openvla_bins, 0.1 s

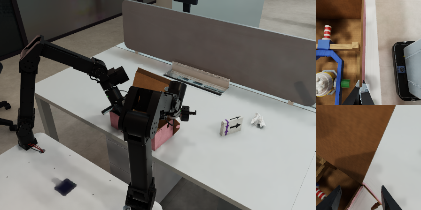R 65 44 1180, 8 19 98, 99 7 -9, 49. L -129 59 1204, 46 87 16, -64 45 -63, 2. Camera 833, 0 -82 -57

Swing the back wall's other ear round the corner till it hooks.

128 130 132 128 128 128 146 128 128 128 128 128 128 0
